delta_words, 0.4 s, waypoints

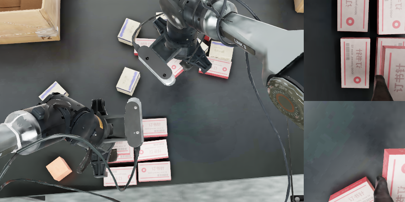R 31 774 341, 0 100 0, -67 0 74, 38. L -111 775 158, 16 99 1, 8 0 -100, 38. Camera 853, -4 95 31, 100 4 0

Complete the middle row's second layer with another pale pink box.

R right 2 down 4 away 1 tipaway 0 close 7 L right 4 down 10 near 4 tipaway 0 close 8
